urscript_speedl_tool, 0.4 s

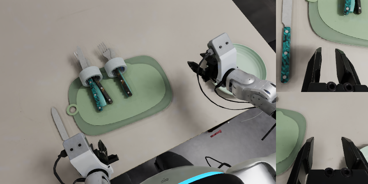R 174 571 327, -48 50 72, 83 1 55, 44. L -117 621 87, -20 69 69, 91 -14 40, 21. Camera 675, 0 93 37, 100 0 0

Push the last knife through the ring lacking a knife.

speedl(in_tool([0.000, 0.000, 0.000, 0.00, 0.00, 0.00]), a=5) # right
rq_move(120) # right
speedl(in_tool([-0.001, -0.057, -0.006, 0.14, 0.06, 0.02]), a=5) # left
rq_move(169) # left
